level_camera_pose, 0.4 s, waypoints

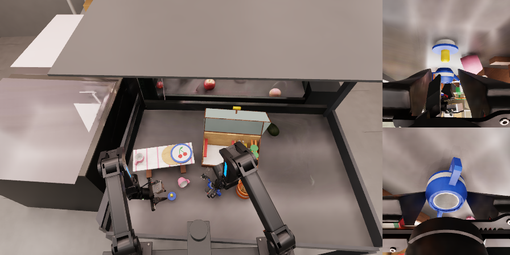R 98 1181 431, -25 94 24, -68 1 -73, 70. L -168 1155 377, 76 63 17, -22 0 97, 37. Camera 1219, -2 82 57, 100 2 0
R525795358475594524432501427070 L458789344576563517478500597037

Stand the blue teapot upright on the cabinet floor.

R525794357475594524432501427057 L457790344575564517477500597037
